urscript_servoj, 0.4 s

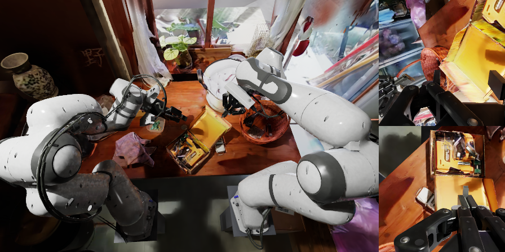R joints 20 -27 -17 -145 20 108 42, 344 -165 293, -20 44 -88, 74 65 16, 6. L joints -55 -24 46 -153 -48 124 46, 343 41 259, -18 -80 -57, 37 49 -79, 70. Camera -181 28 1105, 50 -2 -87, -5 -100 0
servoj([0.3531, -0.4771, -0.2963, -2.5364, 0.3560, 1.8863, 0.7354]) # right
rq_move(237) # right
servoj([-0.9646, -0.4114, 0.7960, -2.6660, -0.8436, 2.1633, 0.8025]) # left
rq_move(55) # left

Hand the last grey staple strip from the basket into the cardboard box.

servoj([0.3947, -0.4307, -0.3511, -2.5385, 0.6616, 1.8541, 0.8303]) # right
rq_move(255) # right
servoj([-1.0298, -0.3932, 1.0231, -2.6833, -1.0542, 1.9659, 0.9416]) # left
